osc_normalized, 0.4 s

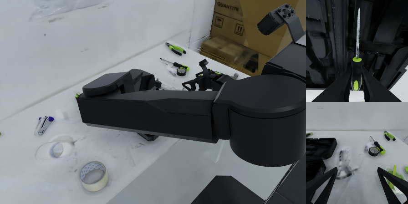R 439 -224 66, 93 1 -37, 1 -100 0, 99. L 460 55 34, 0 0 -100, -98 -18 0, 22. Camera -56 514 708, 53 -52 -67, -70 -71 0

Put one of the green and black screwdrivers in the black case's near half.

[0.000, 0.000, 0.000, 0.000, 0.000, 0.000, -0.99, 0.001, 0.003, -0.003, 0.000, 0.000, 0.000, 0.30]
